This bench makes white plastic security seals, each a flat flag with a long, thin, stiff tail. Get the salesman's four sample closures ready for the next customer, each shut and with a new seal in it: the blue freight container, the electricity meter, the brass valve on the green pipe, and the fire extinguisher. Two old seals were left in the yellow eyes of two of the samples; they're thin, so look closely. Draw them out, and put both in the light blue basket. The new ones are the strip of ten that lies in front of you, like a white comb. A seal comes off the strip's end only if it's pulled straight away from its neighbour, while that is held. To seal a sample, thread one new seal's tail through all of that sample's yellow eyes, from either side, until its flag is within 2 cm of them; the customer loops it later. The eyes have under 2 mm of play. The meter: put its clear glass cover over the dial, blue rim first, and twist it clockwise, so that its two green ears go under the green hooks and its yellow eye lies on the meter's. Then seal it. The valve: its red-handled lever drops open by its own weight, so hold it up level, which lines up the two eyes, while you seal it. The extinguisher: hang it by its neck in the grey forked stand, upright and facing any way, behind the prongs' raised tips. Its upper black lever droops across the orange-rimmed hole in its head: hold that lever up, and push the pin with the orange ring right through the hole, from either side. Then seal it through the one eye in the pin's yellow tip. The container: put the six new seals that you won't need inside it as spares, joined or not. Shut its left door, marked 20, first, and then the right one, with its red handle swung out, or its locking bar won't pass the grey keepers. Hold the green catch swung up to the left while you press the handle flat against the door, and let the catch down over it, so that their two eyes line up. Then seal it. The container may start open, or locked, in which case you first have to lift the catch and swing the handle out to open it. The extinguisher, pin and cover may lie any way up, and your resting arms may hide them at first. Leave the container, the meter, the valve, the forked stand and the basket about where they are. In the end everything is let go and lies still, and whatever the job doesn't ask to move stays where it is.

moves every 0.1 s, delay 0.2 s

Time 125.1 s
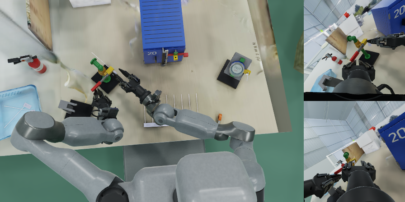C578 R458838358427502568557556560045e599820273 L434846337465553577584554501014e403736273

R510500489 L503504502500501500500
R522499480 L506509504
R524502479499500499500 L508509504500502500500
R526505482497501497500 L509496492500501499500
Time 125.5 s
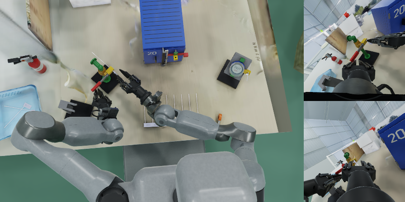C578 R462837354426501568557556560045e602819271 L435848338465553577584554501014e403736273

R529504481495501495500 L511484481500500498500
R530504481495501495500 L513482477500499497500
R532504483494502495500 L511482484501498495500
R533507483492503494500 L508480490502496492500
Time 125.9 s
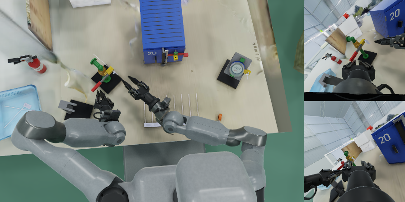C578 R472839348428509569561556556045e613817267 L438844333466553578585553501014e402735272

R534506484491503493500 L506479493503495490500
R534505484491503493500e528483497 L505480497503495490505
R535503485492504494500e527482497 L502481500503495490505
R534504484492503493500 L501480503504494490500
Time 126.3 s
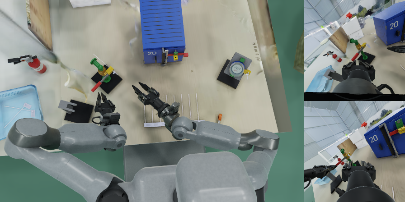C578 R486842341433525570569557545045e624813264 L440836329467555577590542509015e398733265

R534505484492503493495 L495483506503493491500
R535504484492503493495 L490486510503492492500
R534505484492503493500 L486487512504491493500
R534504485492503493500 L482489516504491494505
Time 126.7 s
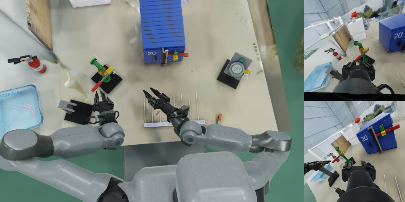C578 R499845335440540569576554535042e633807262 L438830331466556576593530519018e394732256

R535505485491503493500 L478491518504490495505
R535504486492503493500 L476491520504490495500
R535504486492504493500 L475492521504490496500
R534504485492504493500 L471493523504489497500
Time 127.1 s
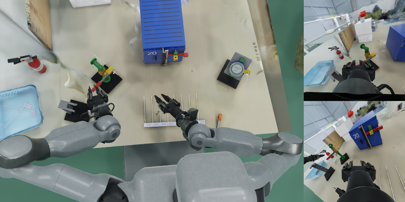C578 R513848328447554566583550525041e641800259 L430827337461555574592521533022e392732252

R533503485492503493500e517478499 L471494523504489497500
R534504485492503493495e517477499 L471495523503489497505
R534504486492503493495 L471496523503489497505e504495509
R534504486492503493500 L470495524504489497500e505495511
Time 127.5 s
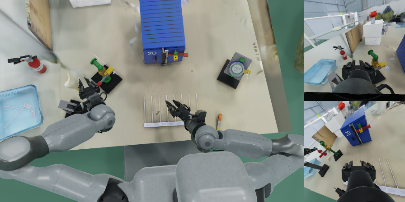C578 R526850322457567561589544514040e647793258 L418825346452554569586515548024e392732252

R521500494496502496500 L481496515502493499500
R521501493496502496500 L481495515502493499500
R528504487493503494500 L477496517502491498500
R534504486492503493500 L470495521503489498500
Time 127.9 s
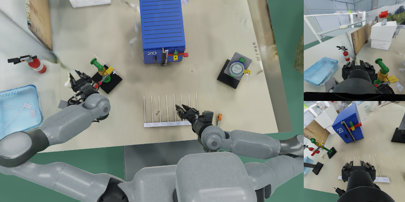C578 R536853317464575555592539507037e652786256 L409824352445554564580511559027e394731255

R534503487492503493500 L471495520502488498505
R536503488492504492500 L471495519502488498500
R534503488493504493500 L471493519502488498500
R533503487493503493500 L471494516501488498500
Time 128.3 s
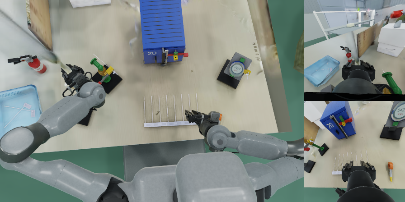C578 R551855309476586545596528497037e656779254 L396822360436554555568506573030e396731259

R535504486492503492500 L473493516501488498500
R535503487492503493500e509477497 L473494514501488498500
R534504488492503493494e508476497 L474494513501487498505e511496517
R536504488492504492494 L474494511500487498505e512495517
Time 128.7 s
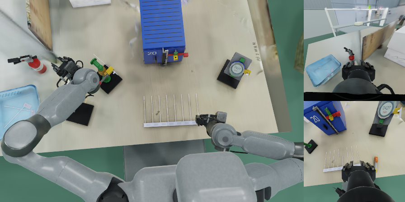C578 R563857304485592536598519491037e659773252 L386820365430556545556503583031e398731264

R535504488493504493500 L474492511500488499500
R535505487492503493500 L475492509500488497500
R536505487492503492500 L480494508500489496500
R532504490494504493500 L483494508500490497500
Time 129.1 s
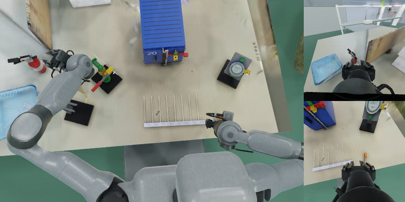C578 R576860297496597525599508485032e661766250 L377818368426559532541502591035e402730270

R521502493496503496500 L488497505499493498500
R510501498 L487497505499491496505
R504499501 L486497505499489493505
L487495506500491494500
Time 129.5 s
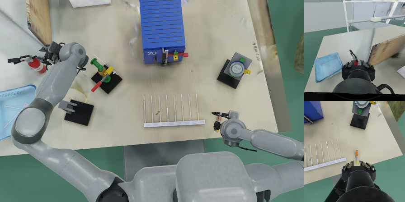C578 R585861294503598518598500481032e663762248 L371817370426564521529502596036e404731274

L488496504500491493500
L491498502500491492500e502514506
L492496504500492493500e502516505
L493500502500490489505
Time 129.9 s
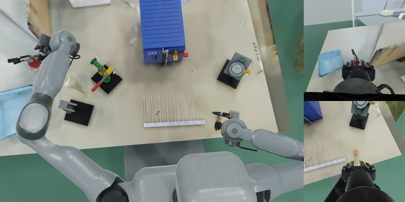C578 R586861294504598518598500480032e663762248 L366815371430571511516500599039e407733277

L494500501500488486505
L493496502500487486505
L492497501500487486500e515518517
L494498501500492492500e509516510
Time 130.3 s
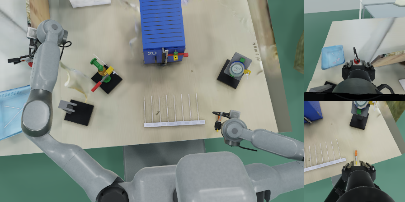C578 R585861294504598519598500481032e663762248 L365815371444583501501500600044e409738281

L497502500501497496500
hold
L502500501
hold
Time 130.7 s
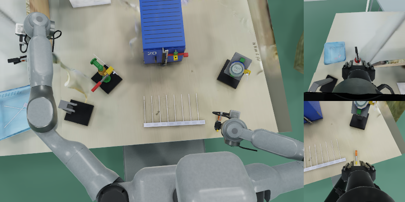C578 R585861294504598519598500481032e663762248 L363815371450587497494500600045e412741284

hold
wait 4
L492513501
L483525501500501500500
L485525498
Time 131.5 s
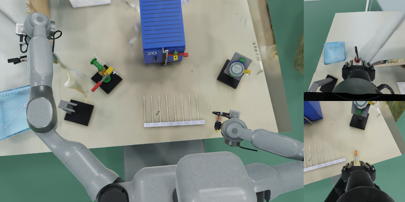C578 R585861294504598519598500481032e663762248 L362816372450587499495499600045e412743284

L489519498e503519503
L492517501499501500500e504520503
L494520499
L493517499
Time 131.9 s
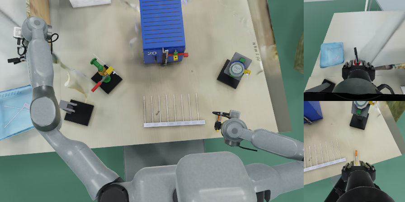C578 R585861294504598519598500481032e663762248 L356824372450586498496500600045e414748285

L491516499
L492516499
L495510499500500500460e504511502
L498504499500500500460e500507499
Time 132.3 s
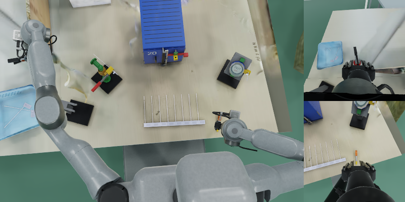C578 R585861294504598519598500481032e663762248 L353830372450587498497500600045e416752287

L503503500500500499466
L501503499499500500478
L501503499500500500478
L501503499500500500478
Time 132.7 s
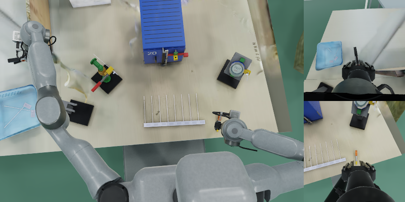C578 R585861294504598519598500481032e663762248 L352831372450586498496500600023e416754287

L501483499
L501462499
L500467502
L500487503
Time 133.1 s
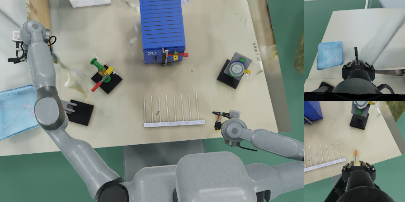C578 R585861294504598519598500481032e663762248 L353823371450587498496500600022e415752286

hold
hold
hold
hold
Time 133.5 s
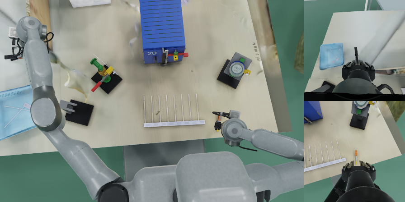C578 R585861294504598519598500481032e663762248 L353821372450587499496500600022e412750283

L504498498499508501490
L508496497499516501490
L512495497500520501490
L516494501500521501490
L518495501500521501490
L516494500500520502490
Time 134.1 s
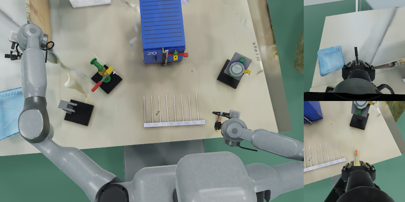C578 R585861294504598519598500481032e663762248 L356821369450586509520501598022e403749273

L514494498500519502490
L515495499500520501490
L515494498500520501490
L514494497500519501490
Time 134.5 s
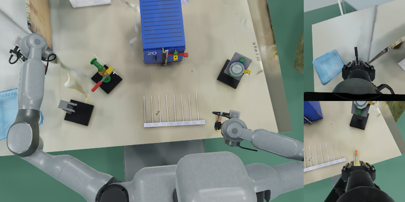C578 R585861294504598519598500481032e663762248 L361819369452585523547503588022e396747262

L515494498501519501490
L515495499501519501490e491489479
L514495498500519501490e493488481
L513495498499519502490
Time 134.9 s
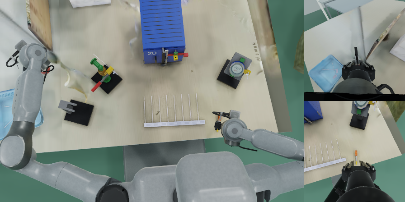C578 R585861294504598519598500481032e663762248 L366818367459584535569503572022e391746253

L513495498500519502490
L515496498500519501490
L515497498500519501490
L511496498499519502490
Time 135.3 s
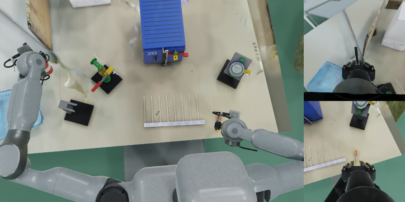C578 R585861294504598519598500481032e663762248 L372817366469584545586505550022e389740246

L511497499499518502490
L512497500500518503490
L514500500500518502490
L516502500499519501490e504484501
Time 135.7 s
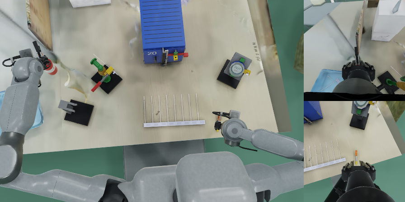C578 R585861294504598519598500481032e663762248 L377817366480584551597508525022e390729244

L516502499499519501490e505483503
L515500500500518502490
L518500494500518501490
L523500489499518500490
